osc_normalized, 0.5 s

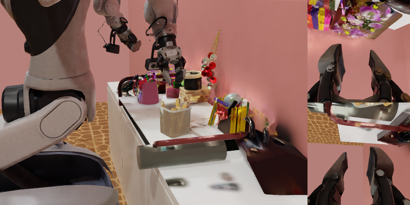R 367 -221 199, 7 -45 -89, 98 18 -1, 31. L 336 354 227, 52 30 -80, -50 86 -1, 40. Camera 49 -1295 466, 22 93 -29, 97 -23 0

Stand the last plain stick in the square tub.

[-0.027, -0.091, 0.048, 0.190, -0.009, -0.514, 0.46, 0.000, 0.000, 0.000, 0.000, 0.000, 0.000, 0.36]
